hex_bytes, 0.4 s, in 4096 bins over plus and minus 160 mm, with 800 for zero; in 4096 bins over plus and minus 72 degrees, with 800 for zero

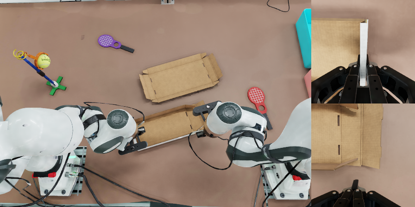R 197 962 181, 0 100 2, 96 0 28, 0. L -151 1013 181, 1 100 1, -95 1 -30, 9. Camera 1036, -4 94 33, 100 4 0

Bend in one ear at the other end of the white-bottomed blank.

90F7EB89F7FD7F2803FF57F8803805800800800FFF
